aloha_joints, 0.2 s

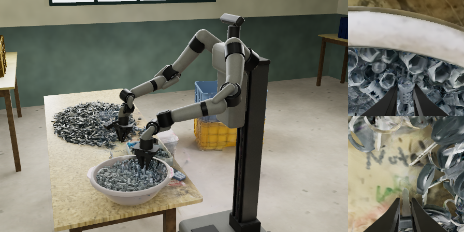R joints -32 18 -28 -64 26 69 -10, 519 -211 12, 14 5 -99, 32 -95 0, 12. L joints -36 42 -37 -79 -44 -17 -70, 524 261 82, 10 2 -99, -81 58 -7, 16. Camera 919 1699 856, -32 -88 -34, -94 34 0
[-0.622, 0.734, -0.653, -1.381, -0.765, -0.305, -1.226, 0.17, -0.559, 0.316, -0.488, -1.111, 0.448, 1.213, -0.172, 0.13]

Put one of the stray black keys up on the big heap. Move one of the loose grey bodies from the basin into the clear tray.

[-0.622, 0.733, -0.653, -1.380, -0.765, -0.306, -1.225, 0.06, -0.557, 0.313, -0.494, -1.109, 0.444, 1.201, -0.173, 0.03]
